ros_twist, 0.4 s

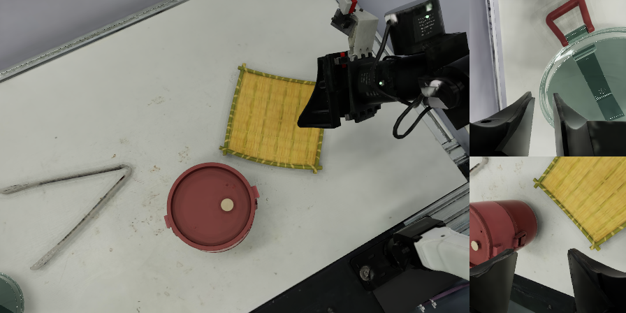R 288 -230 227, 50 45 -74, 2 -86 -51, 54. L 296 518 65, 34 6 -94, 9 -100 -3, 19. Camera 158 2 775, 23 -14 -96, -48 -88 1

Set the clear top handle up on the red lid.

right_twist: {linear: {x: 0.073, y: 0.116, z: 0.038}, angular: {x: 0.70, y: -0.07, z: 0.04}}
right_gripper: {position: 0.060}
left_twist: {linear: {x: 0.000, y: -0.001, z: 0.000}, angular: {x: 0.01, y: 0.01, z: 0.00}}
left_gripper: {position: 0.000}
